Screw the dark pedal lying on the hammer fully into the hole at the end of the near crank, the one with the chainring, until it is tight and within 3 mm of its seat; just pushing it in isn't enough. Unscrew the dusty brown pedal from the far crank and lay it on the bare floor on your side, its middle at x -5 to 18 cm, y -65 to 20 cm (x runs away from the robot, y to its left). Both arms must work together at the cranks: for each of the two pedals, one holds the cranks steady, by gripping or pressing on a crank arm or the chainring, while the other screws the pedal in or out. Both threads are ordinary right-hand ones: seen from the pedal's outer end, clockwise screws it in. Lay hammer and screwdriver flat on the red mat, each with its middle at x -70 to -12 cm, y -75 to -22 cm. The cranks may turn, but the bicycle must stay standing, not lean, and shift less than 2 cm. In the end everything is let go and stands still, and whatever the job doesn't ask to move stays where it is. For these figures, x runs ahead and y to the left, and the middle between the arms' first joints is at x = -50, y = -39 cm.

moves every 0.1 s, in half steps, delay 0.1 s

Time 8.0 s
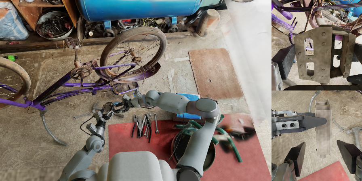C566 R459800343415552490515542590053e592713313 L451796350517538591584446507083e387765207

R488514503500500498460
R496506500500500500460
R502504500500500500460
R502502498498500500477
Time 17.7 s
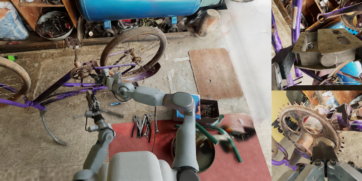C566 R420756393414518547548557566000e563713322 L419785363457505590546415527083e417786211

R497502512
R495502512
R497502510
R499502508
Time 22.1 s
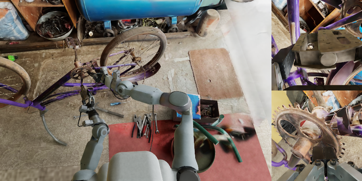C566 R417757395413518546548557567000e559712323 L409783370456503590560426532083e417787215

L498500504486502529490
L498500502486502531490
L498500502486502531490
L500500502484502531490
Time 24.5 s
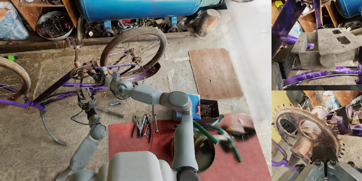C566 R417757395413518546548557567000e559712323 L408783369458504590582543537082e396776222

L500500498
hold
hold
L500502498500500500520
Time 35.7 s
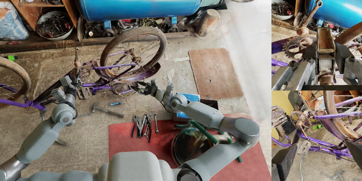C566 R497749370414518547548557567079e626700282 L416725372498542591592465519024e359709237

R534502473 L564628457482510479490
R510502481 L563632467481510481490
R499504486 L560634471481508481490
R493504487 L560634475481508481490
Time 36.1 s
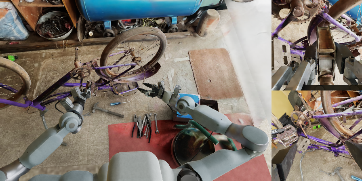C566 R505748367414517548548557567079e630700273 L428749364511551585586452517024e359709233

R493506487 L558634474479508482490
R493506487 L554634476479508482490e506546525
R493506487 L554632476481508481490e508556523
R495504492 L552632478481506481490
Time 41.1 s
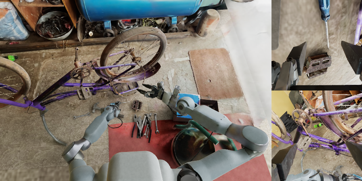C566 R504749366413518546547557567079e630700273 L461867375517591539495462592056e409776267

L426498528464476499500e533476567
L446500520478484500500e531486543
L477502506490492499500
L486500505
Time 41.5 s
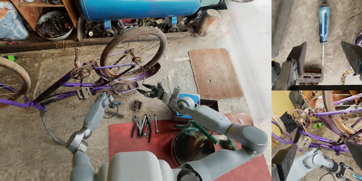C566 R504749366413518546547557567079e630700273 L451867379514596523484479596056e414772278

L494500502
L496500502
L496500502
hold
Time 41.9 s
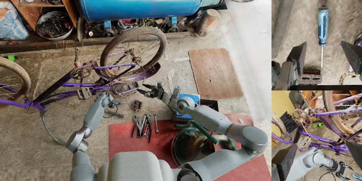C566 R504749366413518546547557567079e630700273 L450867379513596523483479596056e414771278

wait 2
L502514504500498502500
L504526506502498506500
L507550511503498510500
L509570515505498514500
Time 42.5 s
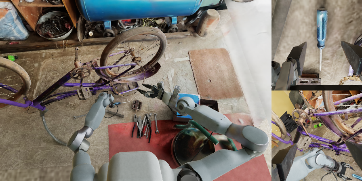C566 R504749366413518546547557567079e630700273 L451871382509596525483476596056e419772280

L507572513501500510500
L501566508500500506500
L489550509
L496540504
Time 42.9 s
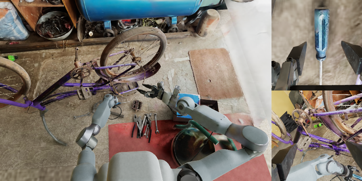C566 R504749366413518546547557567079e630700273 L453883384505596527484474595056e428772284

L496520504498500500460
L496508500498500500460
L496502500500498500460
L502500500500500500474
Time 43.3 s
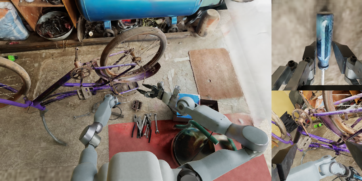C566 R504749366413518546547557567079e630700273 L451887385504596526484475595023e432771287

L504500500500500500478
L504500500500500500478
L502500500500500500478
hold
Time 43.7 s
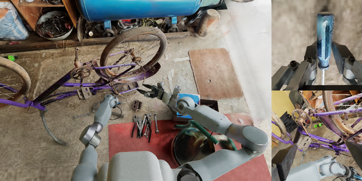C566 R504749366413518546547557567079e630700273 L452887385504596526484475595023e432771287

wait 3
L500484500
L500470498
L507440488502506498490
L512420477502512498490
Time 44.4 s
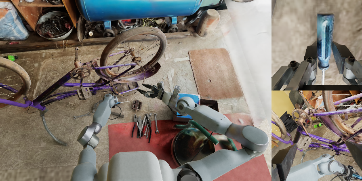C566 R504749366413518546547557567079e630700273 L451882384504597525483476596023e428771285

L528430448504532498490
L548450421502550498490
L557480388500564500490
L559492380502570500490
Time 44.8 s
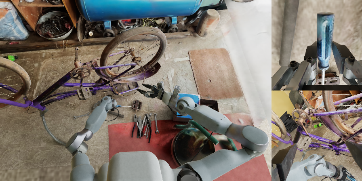C566 R504749366413518546547557567079e630700273 L456871372510596524508475597023e412773274

L560500370500572500490e449508436
L560500370500572500490e460506441
L560498372500570498490
L556498372500570498490
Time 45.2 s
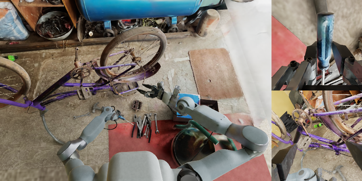C566 R504749366413518546547557567079e630700273 L466871347521596516554475580023e401773263

L556498372500570500490
L556498372500572500490
L551506386498564498490e494504477
L542518397498556500490e501510482
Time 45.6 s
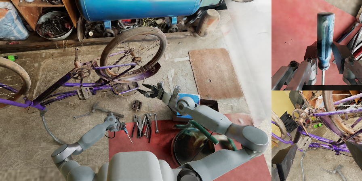C566 R504749366413518546547557567079e630700273 L477871322526596504586475543023e395771259

L529540436500532500490
L519556467500514498490
L499556486
L493546491
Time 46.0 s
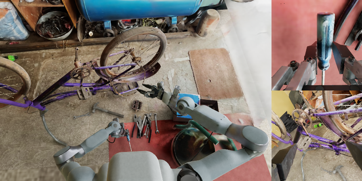C566 R504749366413518546547557567079e630700273 L482880311527596499593474525023e397773257

L496532498
L500528496e507498517
L498516496e501494516
L498506500
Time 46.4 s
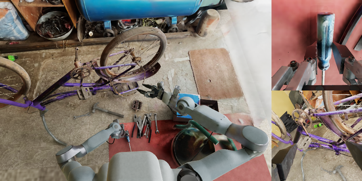C566 R504749366413518546547557567079e630700273 L482885310527596498593474525023e399774258

L500500502500500500514
L500500500500500500514
L500500500500502500512
hold
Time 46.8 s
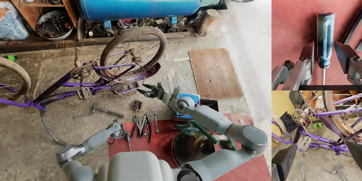C566 R504749366413518546547557567079e630700273 L482886310527596498594474524035e399773259

hold
hold
hold
hold
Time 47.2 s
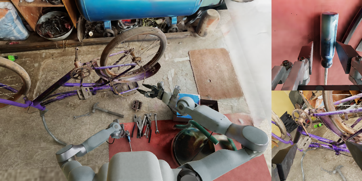C566 R504749366413518546547557567079e630700273 L481886310527596498594474524035e398773259

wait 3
L496484500
L492470501
L481436509500496500500
L473410512
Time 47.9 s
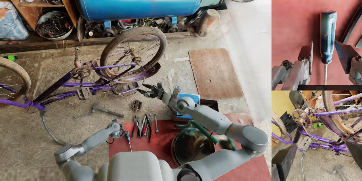C566 R504749366413518546547557567079e630700273 L479880309526596497594476525035e395771259

L453418542504484506500
L439440565505472512500
L423468586505460516521
L412484598505454518521
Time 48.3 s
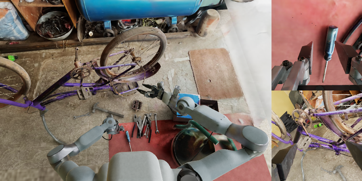C566 R504749366413518546547557567079e630700273 L468869319520598502590481538038e390767259

L406494603504452520515
L408494603504452520500
L408494601504452520500
L406494599504450520500e537510535
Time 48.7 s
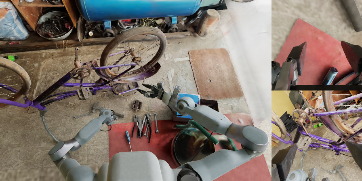C566 R504749366413518546547557567079e630700273 L448867341501600510572493569056e395767265

L404496601504450520500e545510544
L404496599503450518500
L407496593503454518500
L411496585503458518500
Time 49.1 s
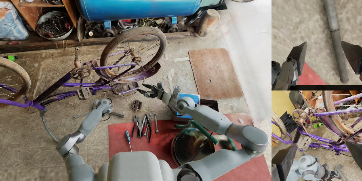C566 R504749366413518546547557567079e630700273 L432866359485598510549498587056e402768274

L437498557501470514500
L457498535501480508500
L479500512500490504500
L492500505
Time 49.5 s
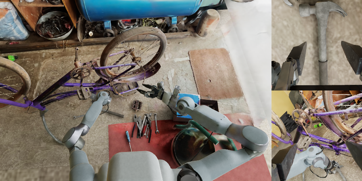C566 R504749366413518546547557567079e630700273 L420866370475597508531500595056e410766282

hold
hold
hold
hold
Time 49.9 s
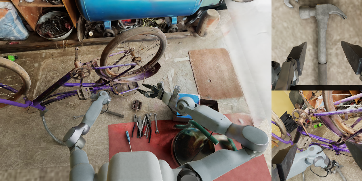C566 R504749366413518546547557567079e630700273 L420866370475597508531501595056e411766283

L502512498
L506528496
L508554495500498498500
L505574490
L493574489
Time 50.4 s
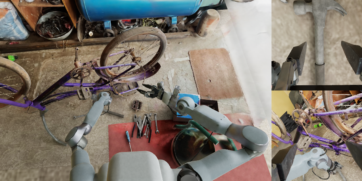C566 R504749366413518546547557567079e630700273 L422873371476597509531499595056e414767284

L487568491
L482552495
L482540497
L488520499500498502460
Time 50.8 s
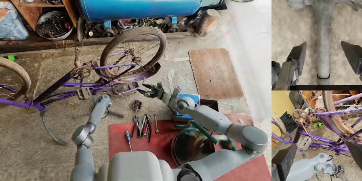C566 R504749366413518546547557567079e630700273 L421885370476597508531500595056e422768286

L494506498500498502460
L498500500500500500460
L500500500500500500474
L500502500500500500482
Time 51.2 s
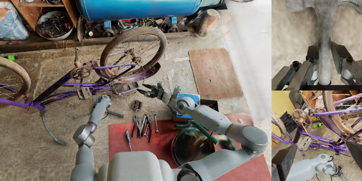C566 R504749366413518546547557567079e630700273 L420886370476597508530500595019e423768287

L500502500500500500482
L500500500500500500482
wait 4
L500484498
L502470498
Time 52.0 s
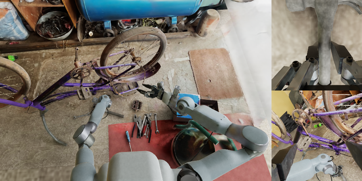C566 R504749366413518546547557567079e630700273 L420886370475597508530500595019e422768287

L512436495500506500490
L529410490502510498490
L555426462504526496490
L579452432504542496490
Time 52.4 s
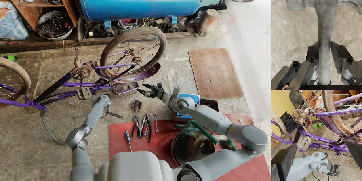C566 R504749366413518546547557567079e630700273 L421874366475596508534501594019e412768280

L592482401500552498490
L594492395500556498490
L593494391500556498490e459512431
L593494389500556498490e467510435
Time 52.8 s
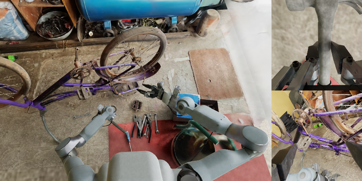C566 R504749366413518546547557567079e630700273 L436871346480597516565501576019e399769267

L593494387500554496490
L591494391502554498490
L584500396500550498490
L582508400498548498490
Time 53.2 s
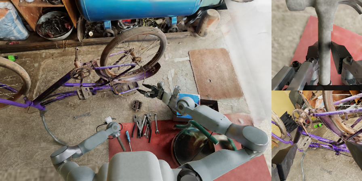C566 R504749366413518546547557567079e630700273 L455872321489597523591501542019e393771256

L551532438500530498490
L529554468500514498490e518522477
L504552494e521524482
L498542498
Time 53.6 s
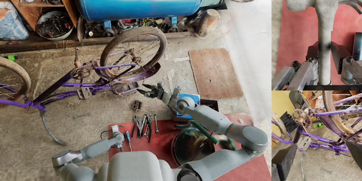C566 R504749366413518546547557567079e630700273 L462879312493597524596500528019e394772252

L497528508
L499522508
L500512506
L500504504
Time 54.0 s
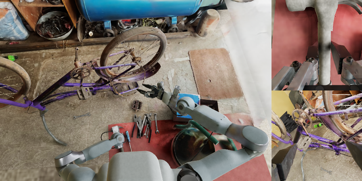C566 R504749366413518546547557567079e630700273 L462886312493597524596500528020e397775251

L500498506
L500498506
L500498504
L500498504
L502498504
L502498504
L502498504
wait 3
L500498502500500500522
L500498502500500500522
L500500500500500500519
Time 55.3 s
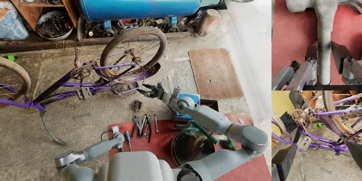C566 R504749366413518546547557567079e630700273 L462885313493597524596500529028e397775251

L500504494500500500506
L500504494
L501504492
L500502494
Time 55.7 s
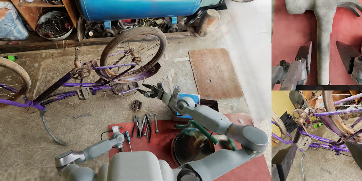C566 R504749366413518546547557567079e630700273 L462885313493597525596500529040e397775251

L501486492
L501470490
L498432494
L494400500
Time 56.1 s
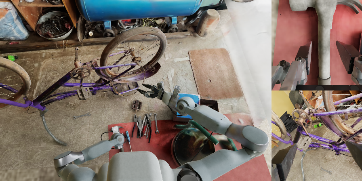C566 R504749366413518546547557567079e630700273 L461879310492597524596501529040e394773251

L487384517502502498530
L480382529502502498530e464470493
L482412529502500498521e476480494
L492444519502498498506
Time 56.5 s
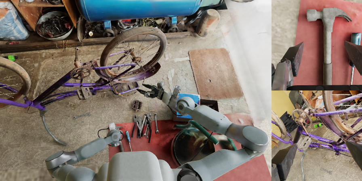C566 R504749366413518546547557567079e630700273 L458860313492597524596501528067e388768250

L493476508
L497490508
L498498502
L498498502
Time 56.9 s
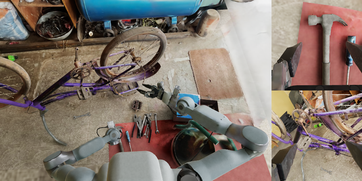C566 R504749366413518546547557567079e630700273 L457856314493597524596500529070e386767250

L498498502
L498498502
hold
hold
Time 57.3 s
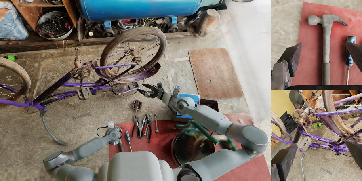C566 R504749366413518546547557567079e630700273 L457856314493597524596500529070e386766250

hold
hold
hold
hold
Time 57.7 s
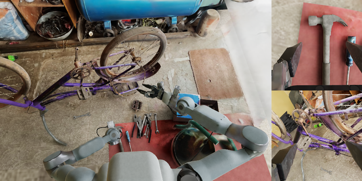C566 R504749366413518546547557567079e630700273 L457856315492597524596500529070e386766250

hold
hold
hold
hold
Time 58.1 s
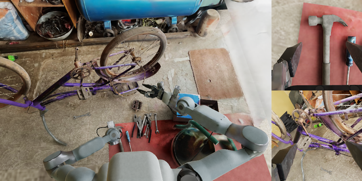C566 R504749366413518546547557567079e630700273 L457856315492597524596500529070e386766250

done
